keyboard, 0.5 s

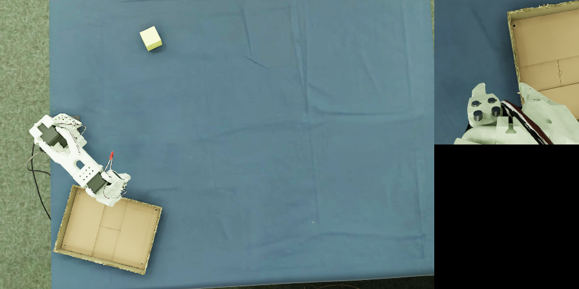R -192 1124 -14, 12 98 -12, -41 -6 -91, 41. Camera 1209, 3 100 8, 100 -3 0

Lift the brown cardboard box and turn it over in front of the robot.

> a10 f4 s13 i2 q6 j4 x2
